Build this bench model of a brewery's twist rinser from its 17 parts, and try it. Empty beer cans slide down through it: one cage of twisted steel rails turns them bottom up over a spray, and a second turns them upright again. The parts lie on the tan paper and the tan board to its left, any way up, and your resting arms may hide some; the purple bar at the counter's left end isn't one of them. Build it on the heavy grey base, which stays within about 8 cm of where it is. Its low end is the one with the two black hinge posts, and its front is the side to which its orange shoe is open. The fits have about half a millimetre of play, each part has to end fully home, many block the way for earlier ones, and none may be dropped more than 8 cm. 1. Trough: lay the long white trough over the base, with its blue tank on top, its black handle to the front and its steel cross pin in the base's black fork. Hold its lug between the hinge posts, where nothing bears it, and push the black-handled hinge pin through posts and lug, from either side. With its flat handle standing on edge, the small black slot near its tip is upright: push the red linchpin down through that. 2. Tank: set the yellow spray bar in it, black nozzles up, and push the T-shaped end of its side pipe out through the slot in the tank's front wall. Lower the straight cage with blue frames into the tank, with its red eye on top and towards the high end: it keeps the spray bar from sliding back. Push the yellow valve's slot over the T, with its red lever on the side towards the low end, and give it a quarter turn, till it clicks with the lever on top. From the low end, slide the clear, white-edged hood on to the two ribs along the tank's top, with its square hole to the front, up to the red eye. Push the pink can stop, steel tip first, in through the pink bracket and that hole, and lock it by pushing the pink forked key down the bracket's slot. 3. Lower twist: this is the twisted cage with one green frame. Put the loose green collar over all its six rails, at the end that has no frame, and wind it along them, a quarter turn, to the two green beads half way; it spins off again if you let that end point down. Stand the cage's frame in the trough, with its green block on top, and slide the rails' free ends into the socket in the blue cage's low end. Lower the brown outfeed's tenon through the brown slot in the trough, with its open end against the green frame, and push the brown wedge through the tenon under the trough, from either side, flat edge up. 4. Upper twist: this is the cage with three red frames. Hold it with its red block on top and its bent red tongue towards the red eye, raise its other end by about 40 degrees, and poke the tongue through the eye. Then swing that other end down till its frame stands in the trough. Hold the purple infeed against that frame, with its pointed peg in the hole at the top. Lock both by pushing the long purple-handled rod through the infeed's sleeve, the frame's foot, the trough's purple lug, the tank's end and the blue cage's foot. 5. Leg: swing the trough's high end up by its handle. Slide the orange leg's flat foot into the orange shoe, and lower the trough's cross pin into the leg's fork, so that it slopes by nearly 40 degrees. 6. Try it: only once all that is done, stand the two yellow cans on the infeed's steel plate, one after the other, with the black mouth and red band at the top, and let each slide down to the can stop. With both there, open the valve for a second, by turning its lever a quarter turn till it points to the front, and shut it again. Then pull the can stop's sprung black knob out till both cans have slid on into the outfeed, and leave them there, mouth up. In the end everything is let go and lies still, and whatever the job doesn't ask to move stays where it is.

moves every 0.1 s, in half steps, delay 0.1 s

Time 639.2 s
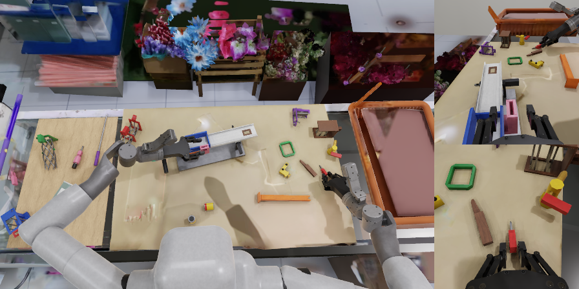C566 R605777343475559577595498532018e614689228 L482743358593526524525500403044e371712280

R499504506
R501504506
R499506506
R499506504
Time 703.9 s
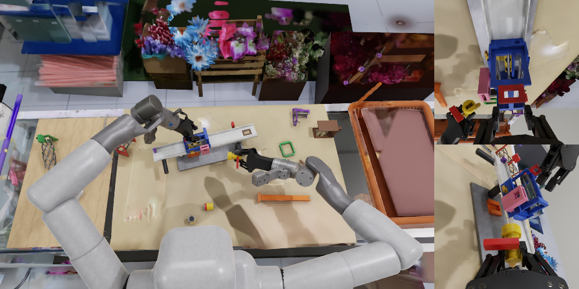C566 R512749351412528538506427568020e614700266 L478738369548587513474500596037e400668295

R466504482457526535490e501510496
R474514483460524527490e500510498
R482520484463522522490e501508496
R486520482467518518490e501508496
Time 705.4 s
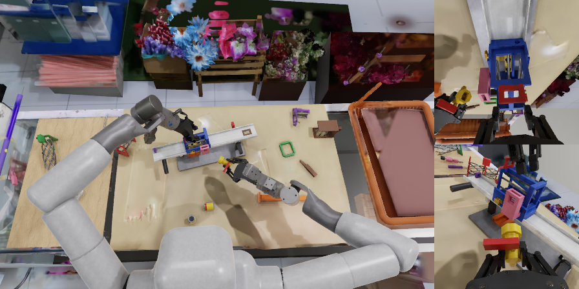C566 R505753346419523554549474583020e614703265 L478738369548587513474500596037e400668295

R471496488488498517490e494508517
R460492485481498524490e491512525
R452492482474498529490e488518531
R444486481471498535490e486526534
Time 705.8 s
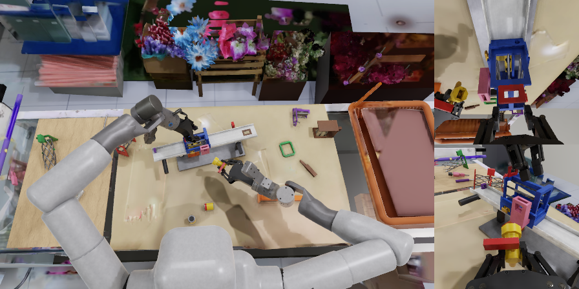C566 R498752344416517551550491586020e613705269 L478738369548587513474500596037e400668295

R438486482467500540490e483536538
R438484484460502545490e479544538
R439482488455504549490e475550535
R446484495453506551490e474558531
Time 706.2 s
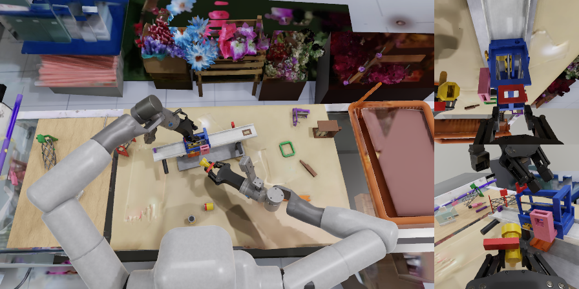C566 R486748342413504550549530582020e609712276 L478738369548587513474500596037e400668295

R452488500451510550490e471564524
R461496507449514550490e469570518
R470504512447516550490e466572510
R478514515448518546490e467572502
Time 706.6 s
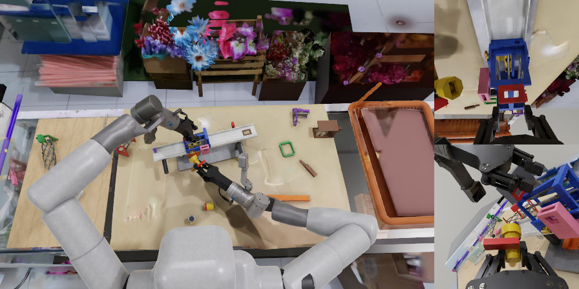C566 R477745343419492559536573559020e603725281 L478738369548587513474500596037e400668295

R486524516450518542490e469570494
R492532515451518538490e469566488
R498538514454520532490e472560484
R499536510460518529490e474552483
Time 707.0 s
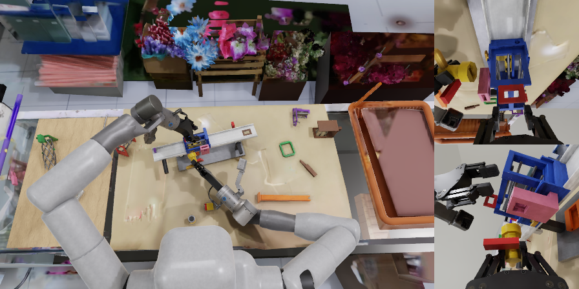C566 R475751347431494572516596523020e597738280 L478738369548587513474500596037e400668295

R499534506467514522490e478542483
R501526504478510515490e486528486
R502516502487506510490e491516491
R500506500496502503490e497508496
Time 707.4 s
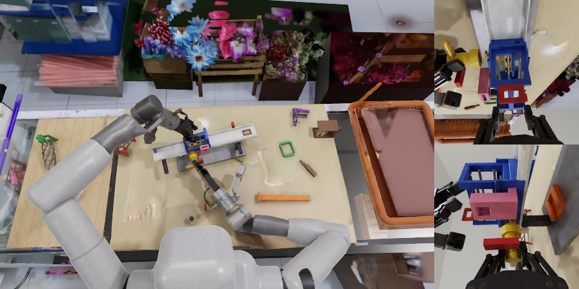C566 R475757349438501579503600501020e593745278 L478738369548587513474500596037e400668295

hold
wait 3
R500500502
R499500504
R499500506500500502490
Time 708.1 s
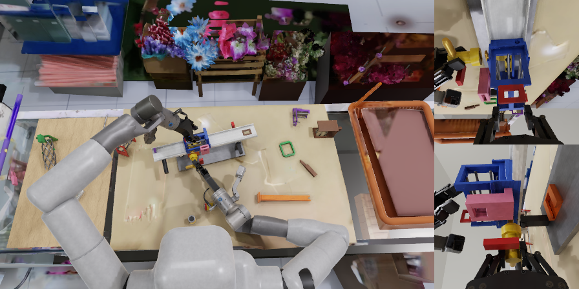C566 R475757349439501579502600500020e592747277 L478738369548587513474500596037e400668295

R499500506e494518483
R499500506e493520479
R501504506
R499502506
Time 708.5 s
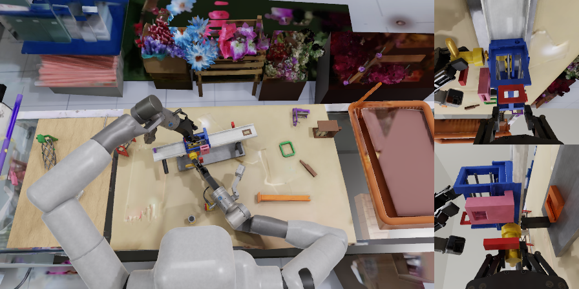C566 R475757350439501579501600500020e591749275 L478738369548587513474500596037e400668295

R497500506
R497500508
R499498508e493514489
R499498508e494516487
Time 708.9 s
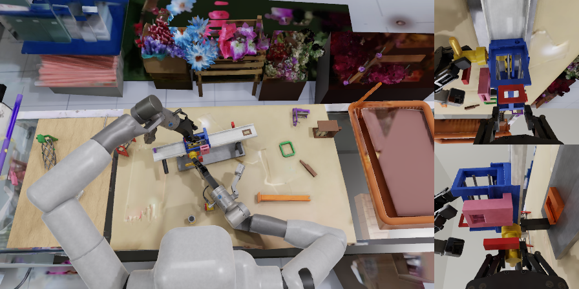C566 R474757351439501579501600500020e591749275 L478738369548587513474500596037e400668295

R501502506
R499500506
R499500506
R499500508
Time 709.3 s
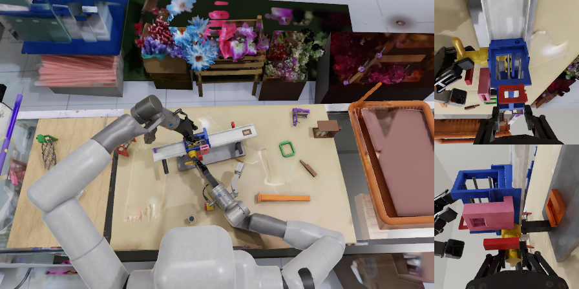C566 R474757353439501579501600500020e590751273 L478738369548587513474500596037e400668295

R499500508e493510493
R499500504e493510491
hold
hold
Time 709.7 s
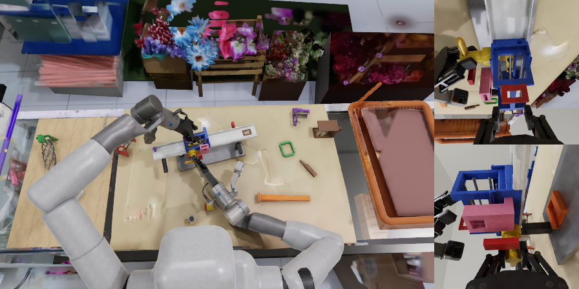C566 R474757353439501579501600500020e589752273 L478738369548587513474500596037e400668295

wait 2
R500500502504502484490
R498502504508502471490
R498498502510500467490
R500500500509500465490
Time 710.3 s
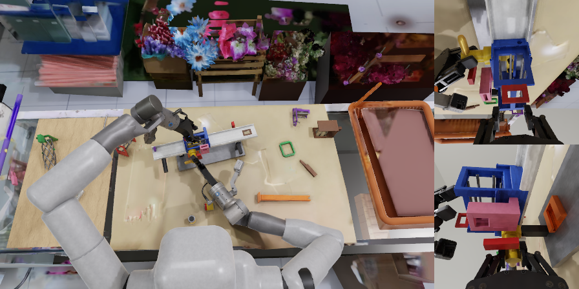C566 R474758354440506580515599504020e589750276 L478738369548587513474500596037e400668295

R500500500509500465490
R500500500508500467490
R500500500508500467490
R500500500509500465490
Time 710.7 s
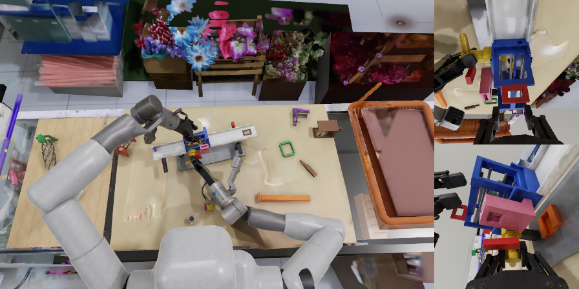C566 R474758354443516581540591510020e589745283 L478738369548587513474500596037e400668295

R498500500509500465490
R498500500510500465490
R500500500510498465490
R500500500508498467490
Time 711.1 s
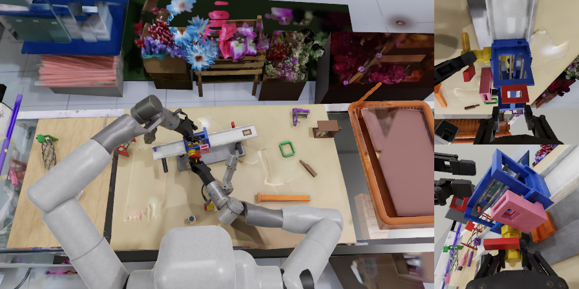C566 R474758354449525582562577516020e587740289 L478738369548587513474500596037e400668295

R500498502508500467490
R498498500509500465490
R498500500509500465490
R498500500509500465490
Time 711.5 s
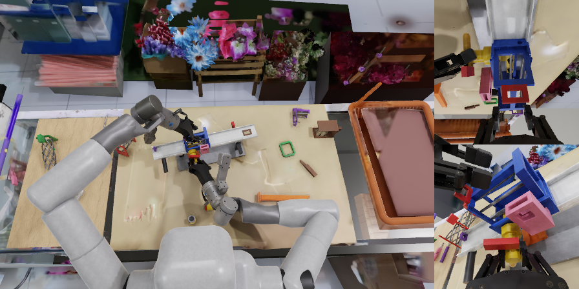C566 R474758354456532584579558520020e583736295 L478738369548587513474500596037e400668295

R500500502510498465490
R500498502510498465490
R500498502509500465490
R500498502508500467490
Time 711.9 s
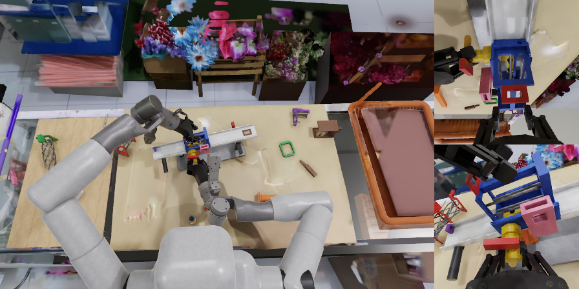C566 R474758354465537586591534523020e578734300 L478738369548587513474500596037e400668295

R500498502510500467490
R500498502510500465490
R500504498506504467490e411728327
R506510497504506466490e397680340
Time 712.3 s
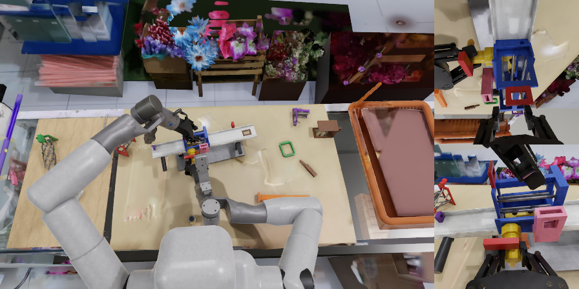C566 R473757355472536589596507527020e571745296 L478738369548587513474500596037e400668295

R513520496497506479490e432596399
R509520495492506497490
R506500503
R504498502
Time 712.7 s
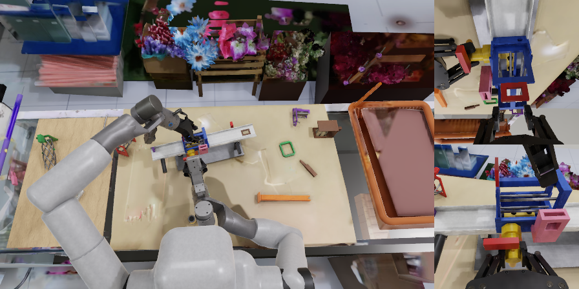C566 R474758354478539590597496525020e560765278 L478738369548587513474500596037e400668295

R506500503
R506500503
R506500503
R504500502
R504500502
R504500502e509492511
R504500502
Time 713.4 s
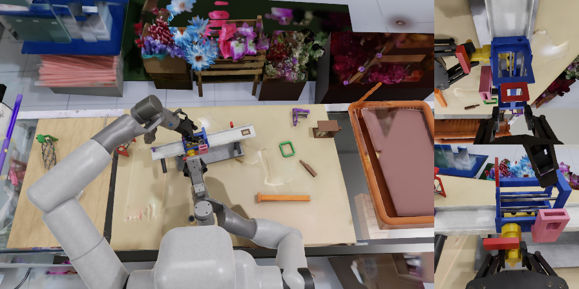C566 R474758354479539590597496525020e560765278 L478738369548587513474500596037e400668295

R504500502
R504500502
R504500502
R504500502
R504500502
R504500502
R504500502
R504500502500500500517
R504500502500500500517
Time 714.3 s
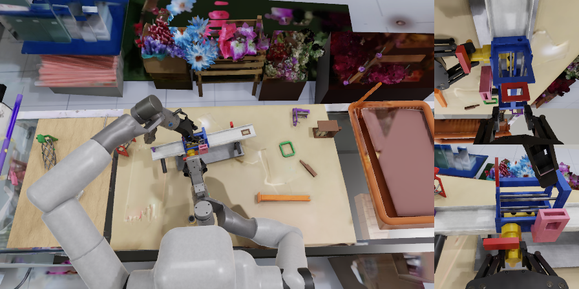C566 R474758354479539590597496525021e560764279 L478738369548587513474500596037e400668295

R502500502500500500514
R496498498
R496498498
R496498498
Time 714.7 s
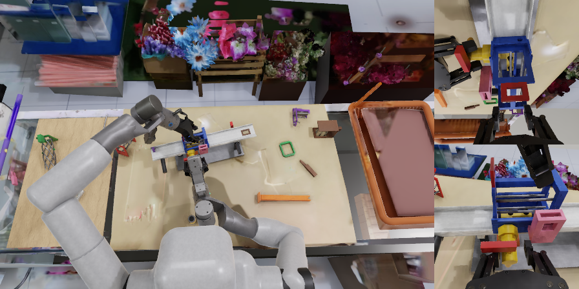C566 R475758354479539590597496524035e562764279 L478738369548587513474500596037e400668295

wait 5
R496500499502496500500e510496503
R494502497505488505500e539482511
R495504491507478509500e575464516
R502502486509472509500e601444517
R509498477511466511500e613426512
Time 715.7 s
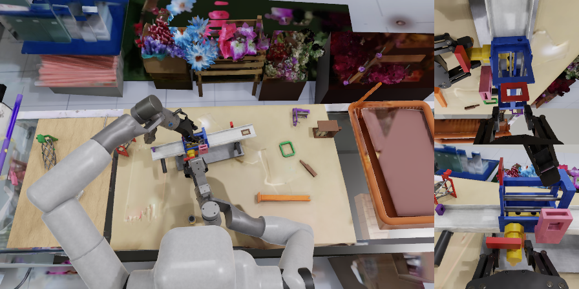C566 R473758353467534588593500535036e571758281 L478738369548587513474500596037e400668295

R518494470511464511500e619412501
R531490466509468509500e608408488
R533486464507472509500e591414479
R530484470505480509500e568428476
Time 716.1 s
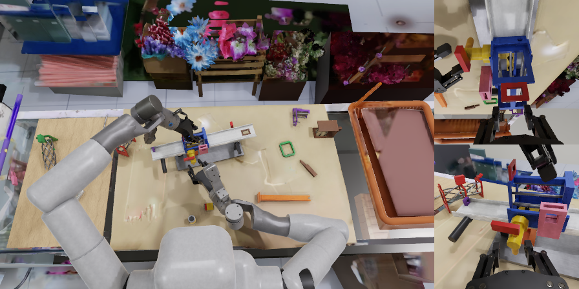C566 R476756346443524578581506558036e593743280 L478738369548587513474500596037e400668295

R523490481503488504500e538456483
R509498491e515482492
hold
hold
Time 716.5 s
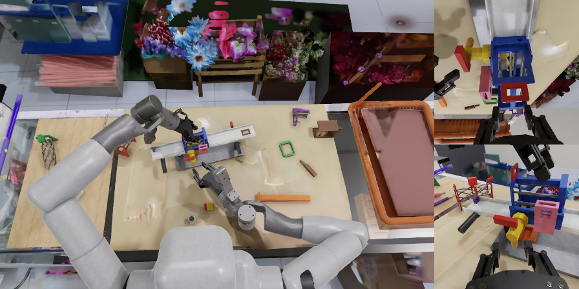C566 R479754343436521574576507564036e601734277 L478738369548587513474500596037e400668295

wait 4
L502498498501500496500e494506499
L505496495500504488500e478520499
L506492487497508477500e460540499
L500486482496508467500e440560492
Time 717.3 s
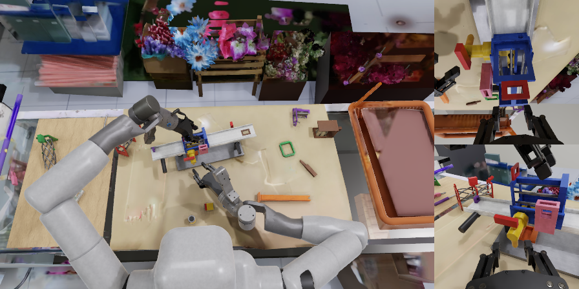C566 R479754343436521574576507564036e601734277 L478737368554584512476502597037e397671294

L488474482499508458500e426574482
L466466486504508454500e417586467
L435462490510504455500e414594451
L405462490513498457500e414594431
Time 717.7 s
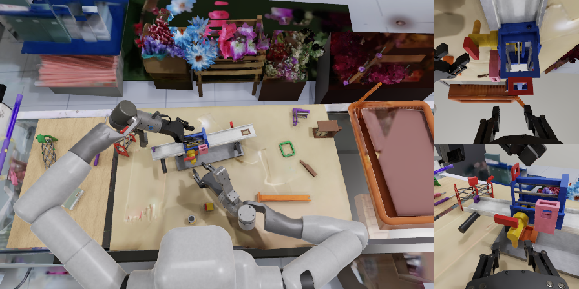C566 R479754343436521574576507564036e601734277 L473730365576564510483505598037e382686289

L373466486519494464500e419586411
L349474479523490475500e429574394
L337482469526486485500e440556382
L334490457527484497500e453538375
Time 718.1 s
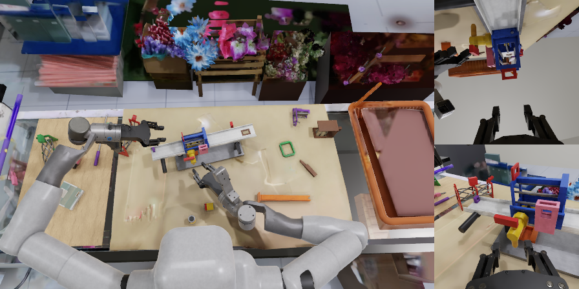C566 R479754343436521574576507564036e601734277 L446724361587544521479493598037e367702271

L339496447525484509500e467518379
L354498441522486515500e480502387
L377500440518488520500e490492402
L402500445511490522500e496486421
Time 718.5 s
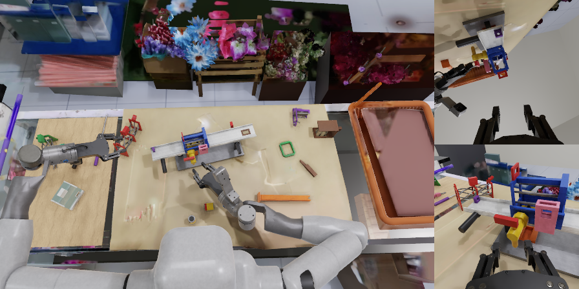C566 R479754343436521574576507564036e601734277 L414723350581545538471474592037e360705247

L433496457508494517500e501486444
L461496475505498511500e502488468
L485502490e502492488
L498504498
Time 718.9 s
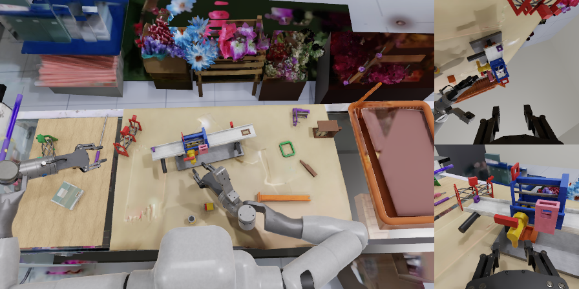C566 R479754343436521574576507564036e601734277 L402722343575551543471466590037e360703237

hold
hold
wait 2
L488510498498494498500e502496488
L455538490491480495500e505488464
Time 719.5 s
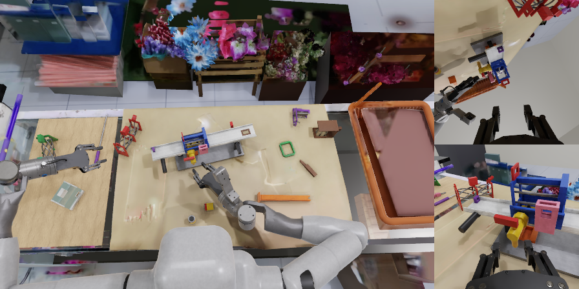C566 R479754343436521574576507564036e601734277 L401722343574551544470467589037e360702235

L409578474479460489500e510476437
L371608453472442484500e519464414
L342624426468432486500e528456405
L332624398467426488500e538450408
